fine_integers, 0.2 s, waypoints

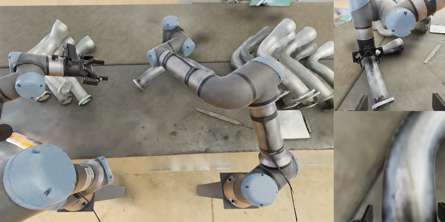R 717 -58 56, 0 1 -100, -82 -57 0, 88. L 495 230 301, 26 -82 -50, -95 -30 0, 87. Camera 1 -22 970, 40 -2 -91, -2 -100 2
71686,-5755,5563,-27797,14533,47,8760,49502,22988,30117,18593,-13643,10737,8725

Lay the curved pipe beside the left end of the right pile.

71598,-5732,5349,-27851,14458,64,8758,49453,23047,30088,18702,-13672,10630,8760
